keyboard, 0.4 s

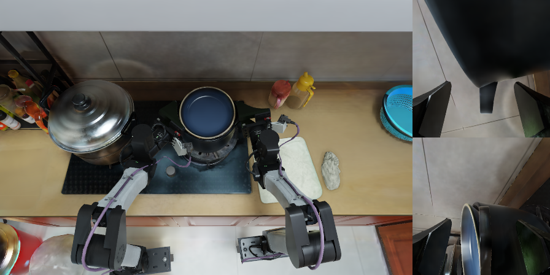R 133 717 456, -10 4 99, 26 97 -1, 86. L -115 718 453, 57 16 81, -26 97 -1, 85. Camera 938, 1 90 44, 100 -1 0

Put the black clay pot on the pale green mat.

L> z2
